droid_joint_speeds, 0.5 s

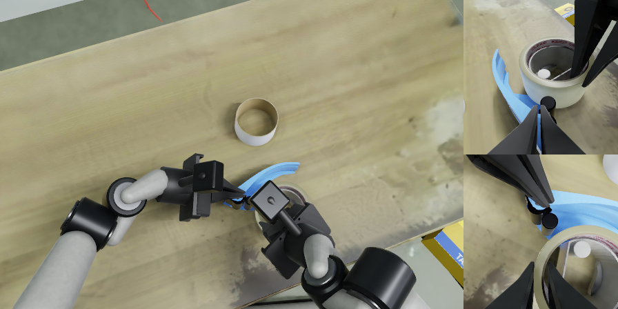R joints 11 13 -46 -134 3 81 8, 350 76 61, 45 38 -81, 66 -75 1, 12. L joints -20 53 -41 -84 27 -26 -68, 403 123 64, -7 -91 -40, -99 10 -4, 3. Camera 252 166 726, 32 -5 -95, -7 -100 4

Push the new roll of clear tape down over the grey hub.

[0.08, -0.04, 0.00, 0.02, -0.12, -0.03, -0.02, 1.00, 0.01, 0.00, 0.01, 0.01, 0.00, -0.02, 0.00, 0.97]
